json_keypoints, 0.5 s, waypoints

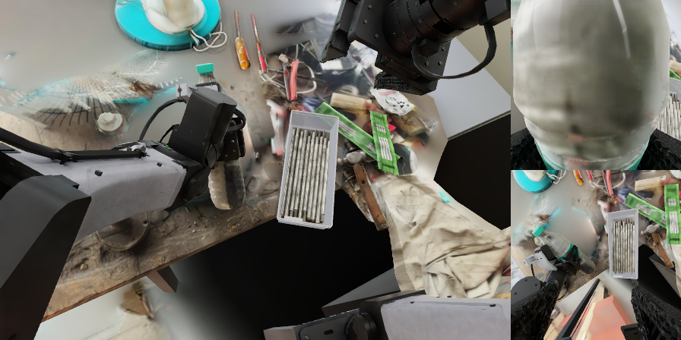R 307 -218 399, 38 8 -92, -43 -87 -25, 76. L 398 -73 149, 66 -35 -67, -21 -94 28, 68. Camera 62 2 680, 41 -21 -89, -23 -96 12
{"right": {"points": [261.8, -228.0, 509.9, 327.6, -176.9, 411.2, 286.6, -259.9, 387.2]}, "left": {"points": [318.8, -31.7, 229.5, 388.5, -114.7, 161.6, 406.8, -31.9, 136.7]}}

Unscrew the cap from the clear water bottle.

{"right": {"points": [298.4, -190.6, 491.0, 372.1, -151.6, 392.5, 298.1, -203.5, 362.6]}, "left": {"points": [286.1, -46.0, 237.4, 378.9, -119.4, 206.3, 398.9, -76.3, 201.1]}}
